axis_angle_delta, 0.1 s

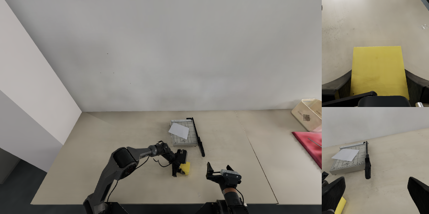R 176 -306 125, 94 -3 -34, -10 -98 -17, 99. L 218 -140 -7, -19 -60 -78, -96 29 1, 57. Camera -87 -21 863, 69 2 -72, 0 -100 -3

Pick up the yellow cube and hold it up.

left position: -0.1 -0.2 0.6; rotation: -0.71 -0.06 -0.70 0.1; gripper: 4.7
